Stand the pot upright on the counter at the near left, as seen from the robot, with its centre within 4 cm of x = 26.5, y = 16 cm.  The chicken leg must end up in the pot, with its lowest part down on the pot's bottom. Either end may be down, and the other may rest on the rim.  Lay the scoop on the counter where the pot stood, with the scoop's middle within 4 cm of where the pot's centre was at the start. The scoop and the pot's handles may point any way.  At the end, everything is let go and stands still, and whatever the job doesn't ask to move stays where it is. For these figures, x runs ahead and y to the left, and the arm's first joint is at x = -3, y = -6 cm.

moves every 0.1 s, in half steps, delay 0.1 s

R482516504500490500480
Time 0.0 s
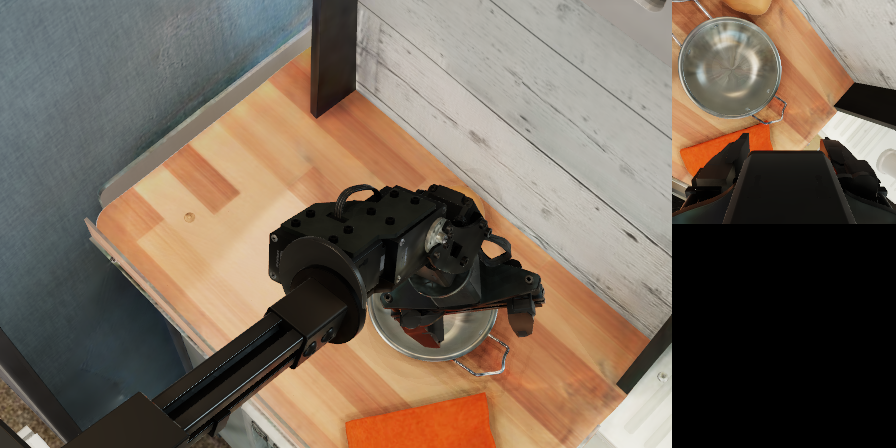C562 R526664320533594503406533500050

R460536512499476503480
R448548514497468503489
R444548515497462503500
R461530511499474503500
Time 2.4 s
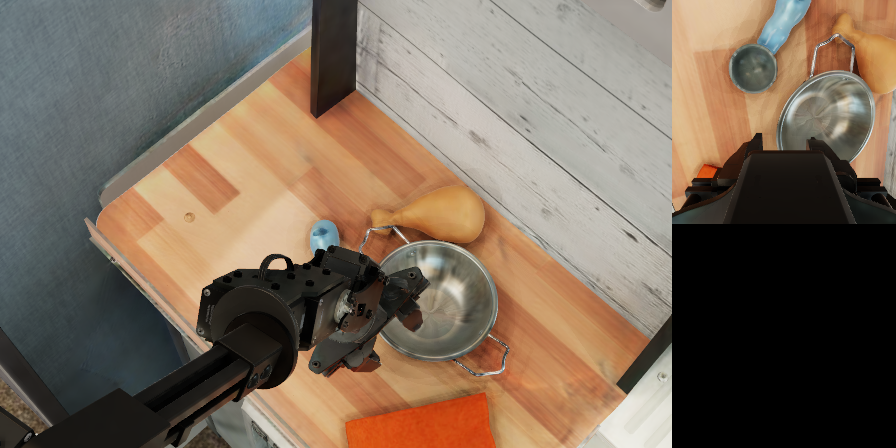C562 R511681325528594521427535441031

hold
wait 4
R508516510
R513530519
R513534514
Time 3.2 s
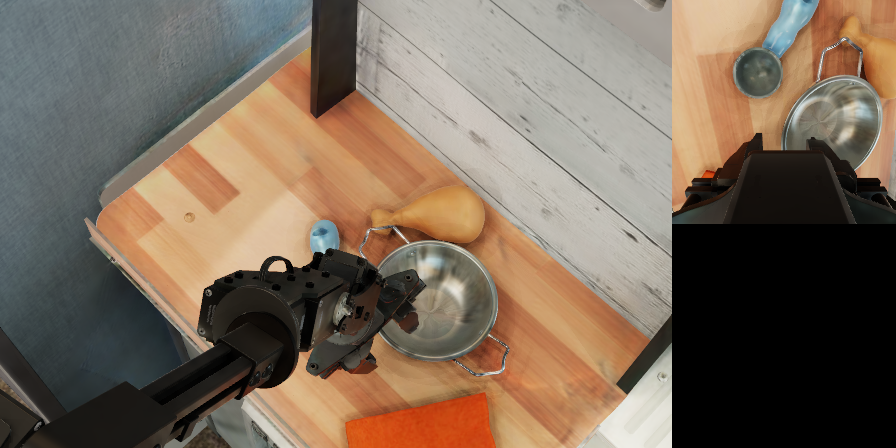C562 R511684325527594521428534440031

R512528511
R510514505499500498469
R507502502499500498469
R507496502501500497484
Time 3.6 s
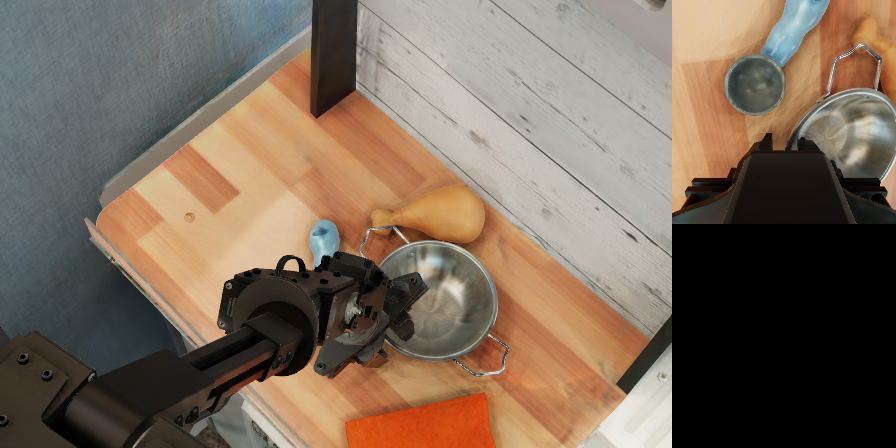C562 R512688327526594521428533440011

R504500499499500498494
R504498499499500498494
R504498499500500500494
R503480501
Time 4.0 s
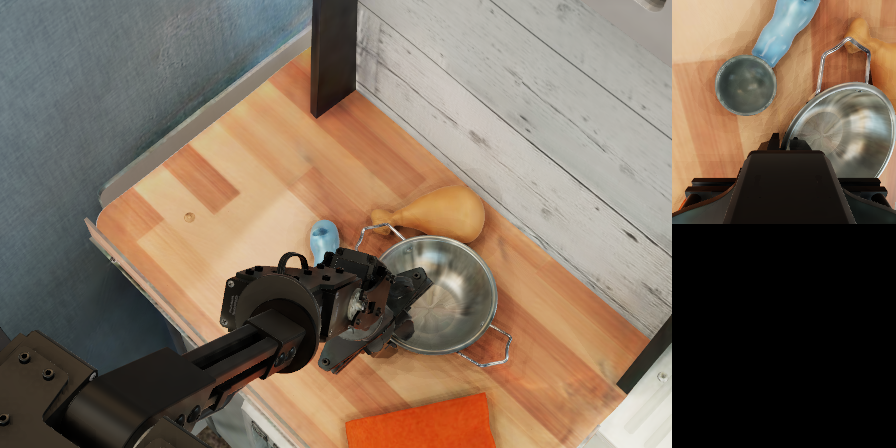C562 R512688328527594521428534439007

R502462499
R502438499
R504418505
R504444507505502496494
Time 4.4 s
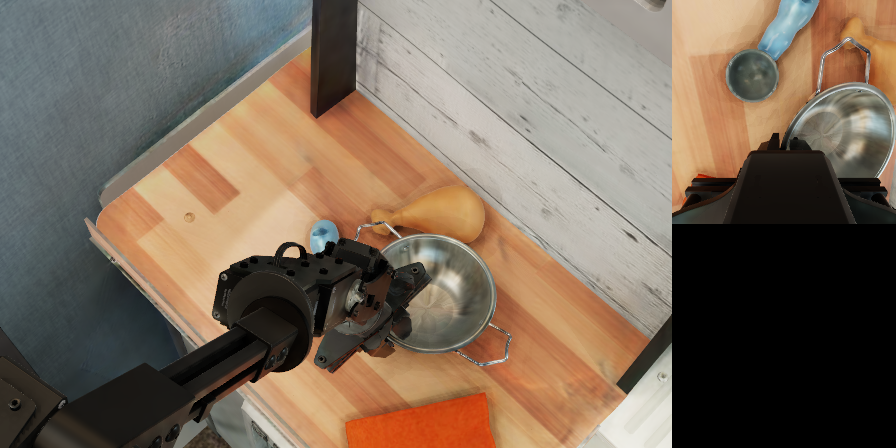C562 R512684326525595518428531438007

R504476507505500496494
R501494502
R501494502
R503496501
hold
R501496502
hold
R503496501
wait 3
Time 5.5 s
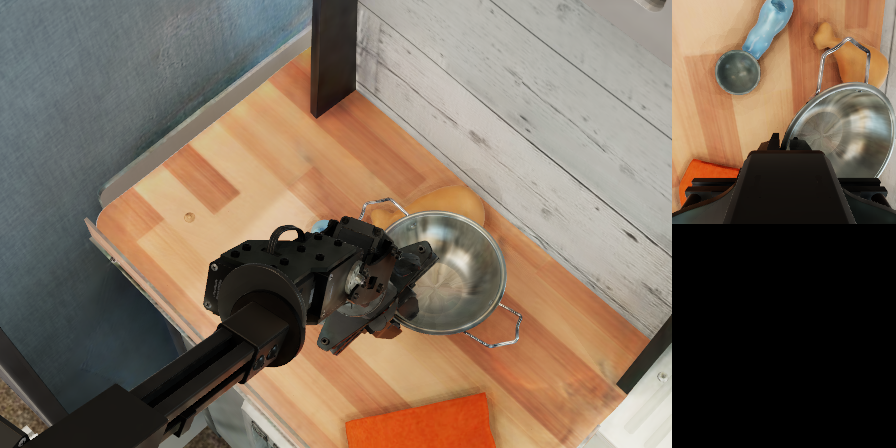C562 R512677327527594520428534439007

hold
R478502510499490503494
R456504519497478503494
R439504527497468503494
R428506531497464503494
R448506520499476503494
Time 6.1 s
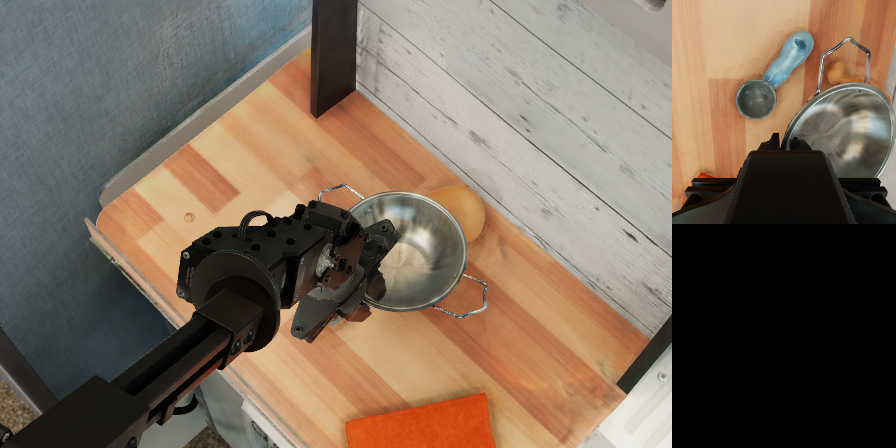C562 R505677331523595523438532428007

R448506520499474503494
R437508526498466501494
R449506517498476501494
R449510517499474503494
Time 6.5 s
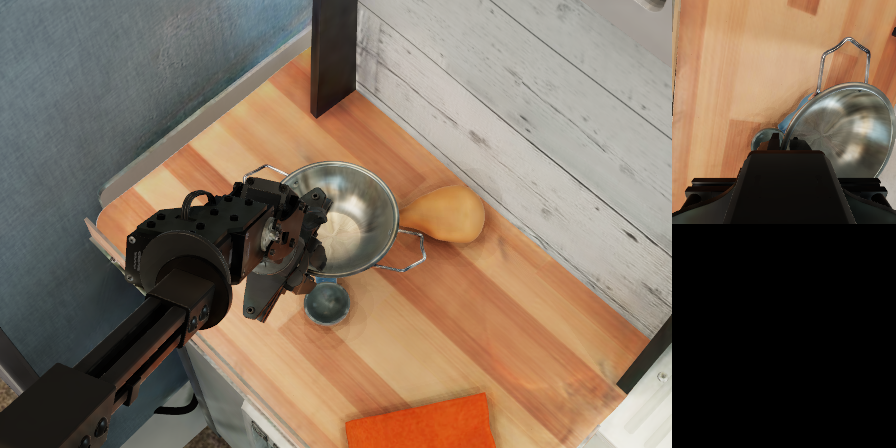C562 R495677336518595526453532418007

R440512522499464503494
R438516523499460503494
R442524522501460502494
R460532518502462499494
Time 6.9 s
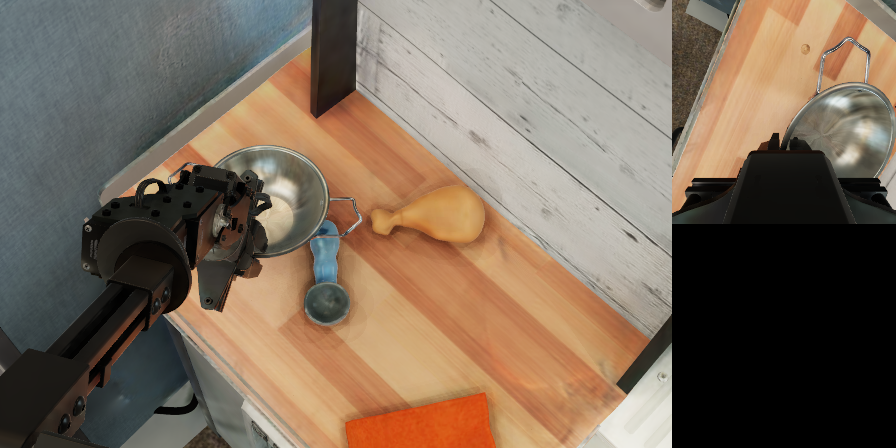C562 R484679340509595529475530408007

R472538512502462499494
R486540503503464501494
R493538498503464501494
R500534494500482500494
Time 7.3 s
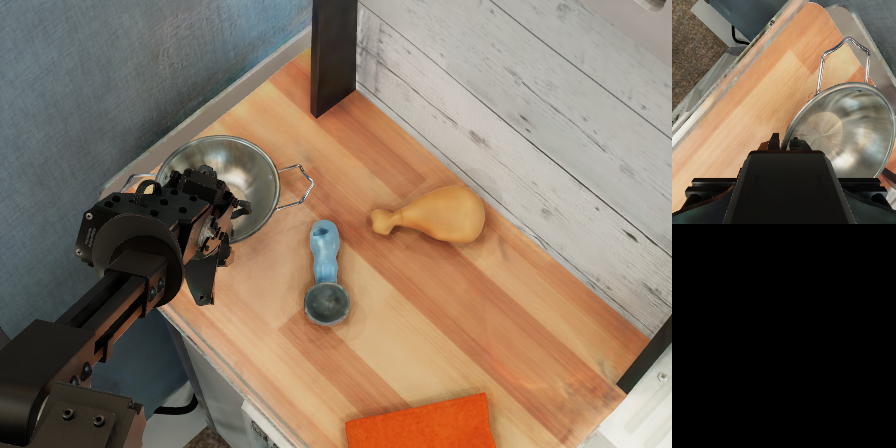C562 R478684344500594534504534406007

R502532493
R503520495498502501516
R503510495498502501516
R503506495498502501512
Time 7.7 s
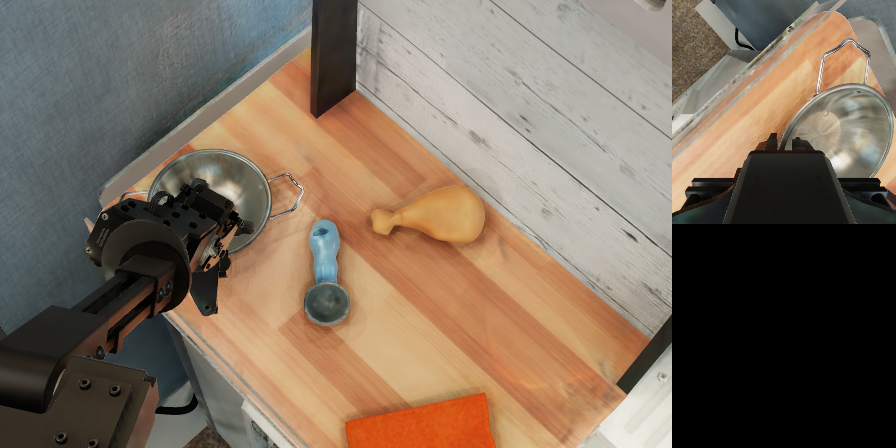C562 R477688344498594534509534407015

R503506495
R503508495
R503506495
R501506496
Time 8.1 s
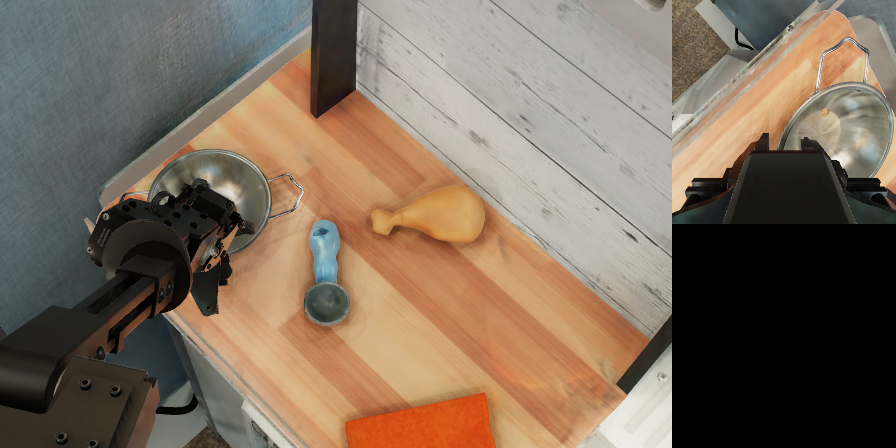C562 R478688344498594534509534407021

R501488491
R502472487
R502446487
R502426487
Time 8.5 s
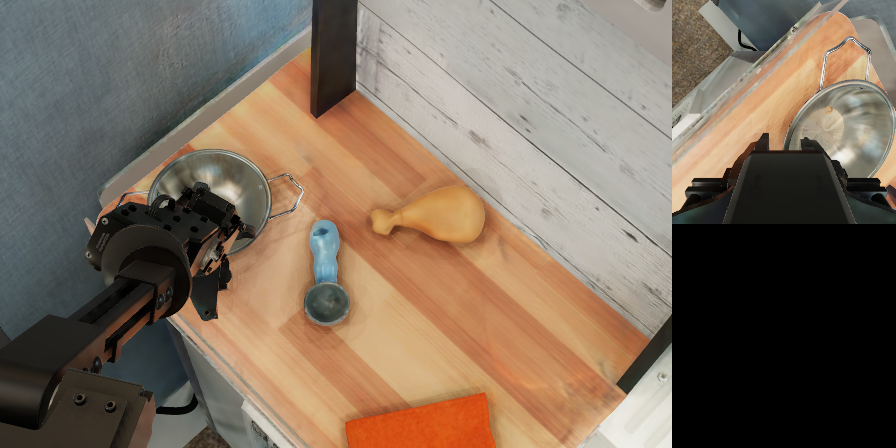C562 R478686342497594533508533406021

R502448493
R502478499
R502496499
hold
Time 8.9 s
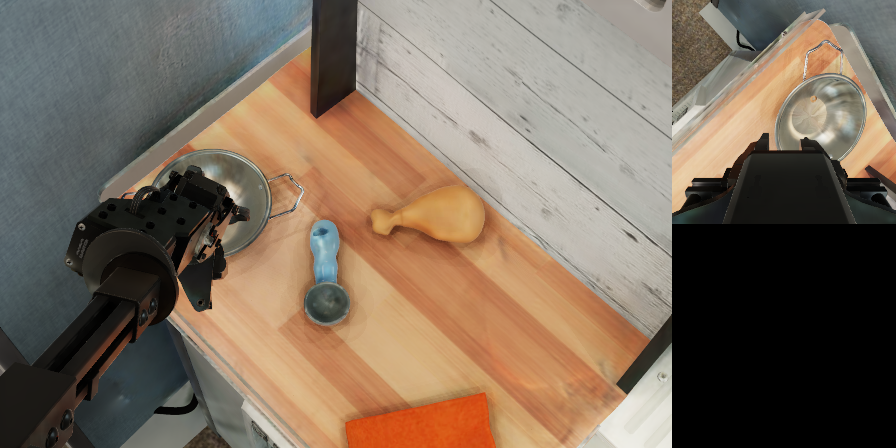C562 R478677340498594535508535407021

hold
R527502512495500497518
R556504523492500494518
R549504521494500496510
R551508519492502496500
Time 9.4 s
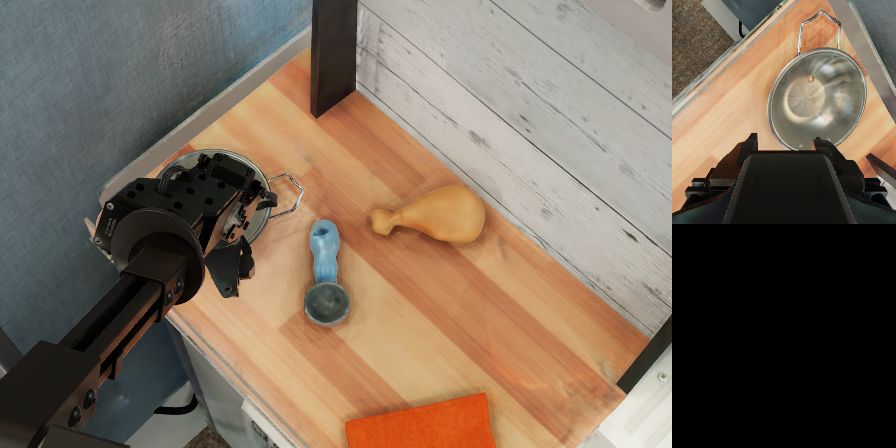C562 R484678343500595532508532405038

R559508524489500493500
R569512529487500494500
R544508517492500496500
R544508517490500495500
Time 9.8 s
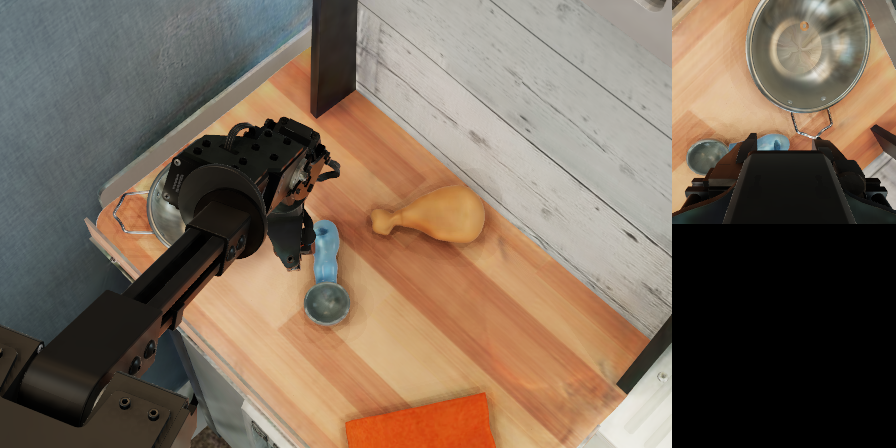C562 R495679347503597525508525403039

R551508521487498494500
R547508520490500495500
R537510511488502496500
R534508514487500494500
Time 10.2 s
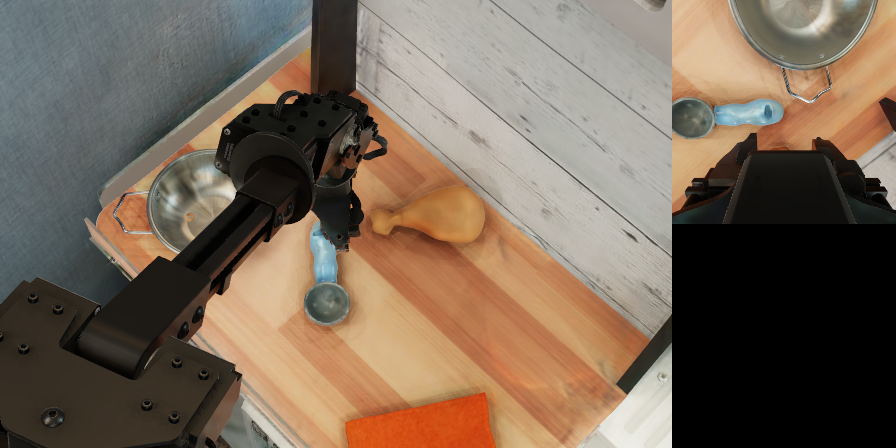C562 R503680350507598518509517402039

R530508513490500495500
R517508507495502497500
R516504505494502496500
R516504505490500495500
